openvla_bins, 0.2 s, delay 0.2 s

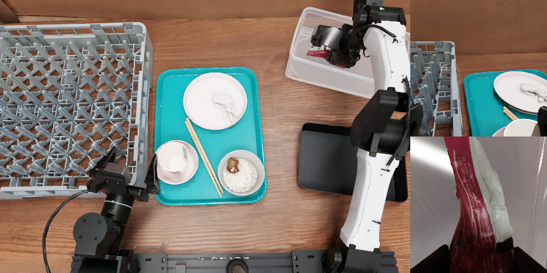R 391 -243 865, 8 0 100, 33 -94 -3, 45. L -156 43 640, 21 -90 39, 98 17 -13, 88. Camera 788, -2 -33 -94

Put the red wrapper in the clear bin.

128 130 132 127 127 128 125 128 128 128 128 128 128 255
